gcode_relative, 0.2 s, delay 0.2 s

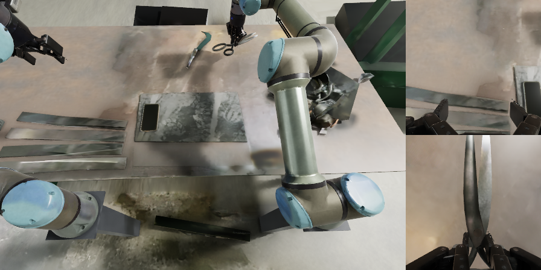R 851 -208 82, 3 -4 -100, -83 -56 0, 25. L 410 468 328, 31 1 -95, 1 -100 0, 87. Camera -114 0 749, 50 -2 -87, -3 -100 1

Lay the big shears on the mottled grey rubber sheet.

T1 G91 G1 X-15.9 Y20.3 Z0.5 A0.0 B0.0 C-2.2 S0.0
T2 G91 G1 X0.0 Y0.0 Z0.0 A0.0 B0.0 C0.0 S87.3
